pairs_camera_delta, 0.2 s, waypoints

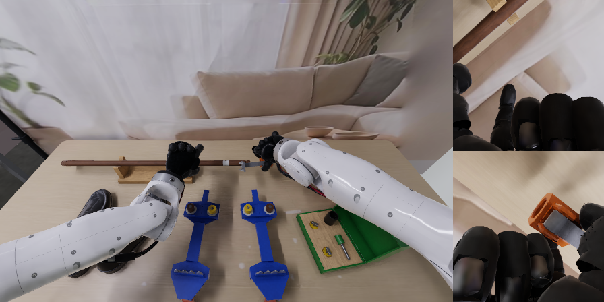R 137 40 694, -19 65 73, 14 76 -64, 34, tips -17 -127 203, 5 -170 205, -4 -124 120, -5 -129 104, 21 -117 96. L -108 26 624, 28 18 94, -1 -98 19, 46, tips -28 130 205, -4 180 198, -4 128 108, 4 136 94, 15 128 80. Camera 622, -1 -70 -72

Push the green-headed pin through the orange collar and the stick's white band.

R: position x=+5 y=+1 z=+14 rotation rx=-1.9 ry=+2.8 rz=+2.9 grip=-34 thumb thumb_x=+0 thumb_y=+0 thumb_z=+0 index index_x=+0 index_y=+0 index_z=+0 middle middle_x=+0 middle_y=+0 middle_z=+0 | L: position x=-2 y=+7 z=+7 rotation rx=+1.0 ry=-1.1 rz=+0.3 grip=+3 thumb thumb_x=+0 thumb_y=+0 thumb_z=+0 index index_x=+0 index_y=+0 index_z=+0
